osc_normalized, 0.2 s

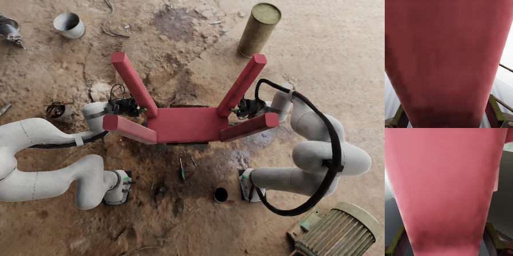R 409 -240 398, 2 96 26, -100 0 6, 91. L 399 209 421, 4 -95 32, 100 1 -8, 91. Camera -1 4 1175, 31 -4 -95, -1 -100 4

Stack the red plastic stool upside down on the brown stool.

[0.000, 0.000, 0.000, 0.000, 0.000, 0.000, -1.00, 0.000, 0.001, 0.002, 0.000, 0.000, 0.000, -0.99]
